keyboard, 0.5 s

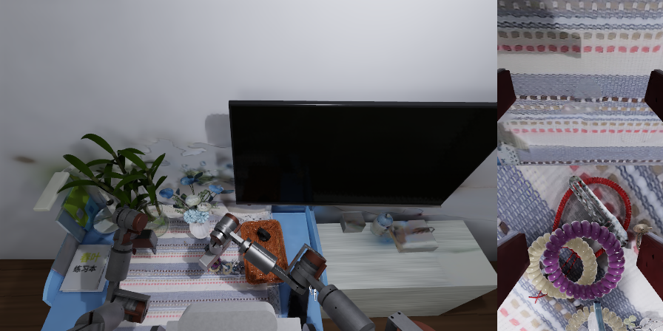R -174 1190 486, -17 98 13, 63 1 78, 68. L -481 1136 503, 0 100 -1, 100 0 0, 84. Camera 1222, -1 75 67, 100 1 0

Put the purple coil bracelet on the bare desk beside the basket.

R> a1 f4 w1
